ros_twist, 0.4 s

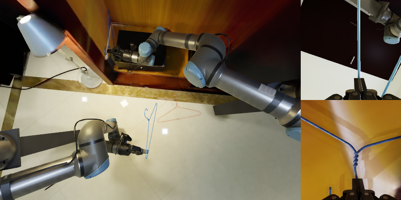R 539 188 351, 42 90 -7, -36 10 -93, 3. L -166 47 383, -21 -93 31, 50 17 85, 2. Camera 8 3 1303, 15 -4 -99, -18 -98 1

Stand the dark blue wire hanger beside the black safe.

right_twist: {linear: {x: 0.000, y: 0.000, z: 0.000}, angular: {x: 0.00, y: 0.00, z: 0.00}}
right_gripper: {position: 0.017}
left_twist: {linear: {x: 0.000, y: 0.000, z: 0.000}, angular: {x: 0.00, y: 0.00, z: 0.00}}
left_gripper: {position: 0.000}
